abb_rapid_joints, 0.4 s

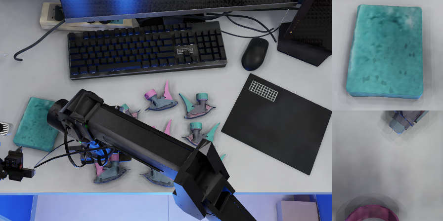R joints 56 141 127 -84 10 56, 274 44 29, 3 -21 -98, -1 -98 21, 44. L joints -11 42 28 -25 -1 0, 263 259 127, 74 -13 -66, -18 -98 -1, 44. Camera -8 -12 870, 43 -8 -90, -3 -100 7
T_ROB_R: MoveAbsJ [55.8,140.8,127.4,-83.9,10.1,56.1], vmax, fine, tool0;
T_ROB_R: g_MoveTo 43.5;
T_ROB_L: MoveAbsJ [-10.7,41.5,28.2,-24.7,-0.9,0.2], vmax, fine, tool0;
T_ROB_L: g_MoveTo 44.3;

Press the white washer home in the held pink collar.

T_ROB_R: MoveAbsJ [58.3,136.5,131.8,-91.4,14.6,57.8], vmax, fine, tool0;
T_ROB_R: g_MoveTo 44.7;
T_ROB_L: g_MoveTo 44.6;
